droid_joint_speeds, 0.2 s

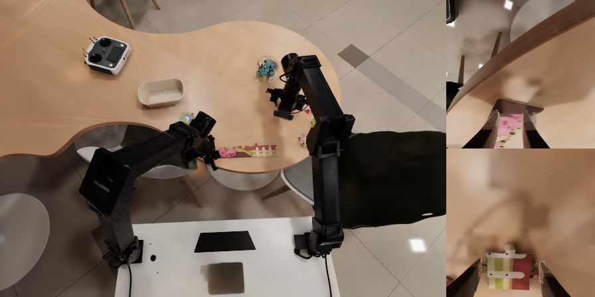R joints 4 149 141 -80 0 -150, 510 -264 21, -1 0 -100, 42 91 0, 55. L joints -38 112 74 -33 11 -146, 327 22 15, 11 -33 -94, 95 33 -1, 23. Camera 11 -4 805, 39 -1 -92, -4 -100 -1

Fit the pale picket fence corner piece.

[-0.02, -0.04, -0.13, 0.07, -0.01, 0.02, 0.38, 0.00, 0.00, 0.00, 0.00, 0.00, 0.00, 0.75]
